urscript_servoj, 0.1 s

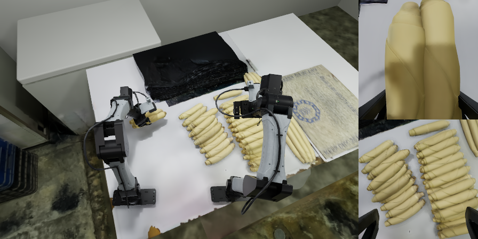R joints -12 77 98 -83 -7 -12, 280 -267 311, 47 2 -88, 4 -100 0, 98. L joints 4 109 77 -48 27 66, 392 181 77, 19 -44 -88, -91 -42 1, 65. Camera -129 26 985, 49 -2 -87, -4 -100 0
servoj([-0.2059, 1.3481, 1.7066, -1.4503, -0.1171, -0.2094]) # right
rq_move(0) # right
servoj([0.0672, 1.9007, 1.3514, -0.8357, 0.4652, 1.1598]) # left
rq_move(85) # left

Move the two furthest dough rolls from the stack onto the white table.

servoj([0.0818, 1.9363, 1.2794, -0.7428, 0.4975, 1.2016]) # left
rq_move(90) # left
